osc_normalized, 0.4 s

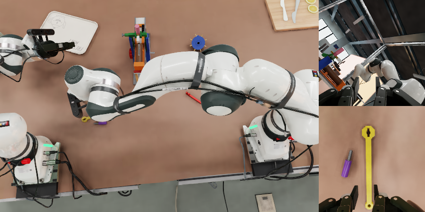R 162 215 58, -1 -3 -100, 96 28 -2, 32. L 411 321 228, -22 -87 45, -50 49 71, 32. Camera -210 -24 1088, 33 -2 -94, -9 -100 -1

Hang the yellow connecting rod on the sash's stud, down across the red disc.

[-0.002, 0.002, -0.103, -0.002, 0.005, -0.007, 0.30, 0.000, 0.000, 0.000, 0.000, 0.000, 0.000, 0.28]
